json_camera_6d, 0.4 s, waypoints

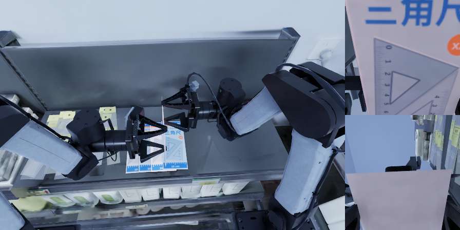R -17 -9 559, -100 5 -7, -2 63 77, 81. L -29 66 511, 100 -2 8, 5 -62 -78, 97. Camera 588, 2 -62 -79
{"right": {"position": [-0.017, -0.009, 0.559], "rotation": [-0.082, -0.773, 0.629, -0.019, 0.632, 0.775], "gripper": 0.081}, "left": {"position": [-0.029, 0.066, 0.511], "rotation": [-0.066, -0.784, 0.618, 0.053, -0.621, -0.782], "gripper": 0.097}}

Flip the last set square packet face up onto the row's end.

{"right": {"position": [-0.015, -0.010, 0.560], "rotation": [-0.064, -0.775, 0.629, -0.018, 0.631, 0.776], "gripper": 0.075}, "left": {"position": [-0.029, 0.063, 0.505], "rotation": [-0.067, -0.786, 0.615, 0.039, -0.618, -0.785], "gripper": 0.098}}
